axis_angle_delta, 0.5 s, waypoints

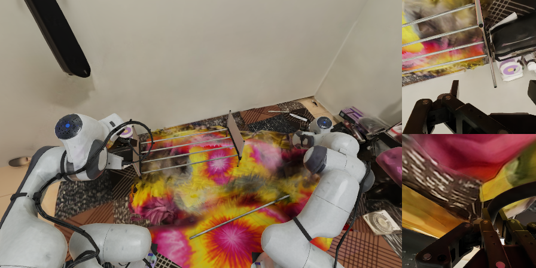R 774 -650 38, 49 -24 -84, 46 89 1, 14. L 353 364 391, 48 1 -88, 0 100 1, 88. Camera -117 6 1064, 63 4 -77, 7 -100 0

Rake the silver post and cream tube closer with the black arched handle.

right position: -6.7 9.5 1.0; rotation: 0.23 0.50 0.84 2.1; gripper: 0.0
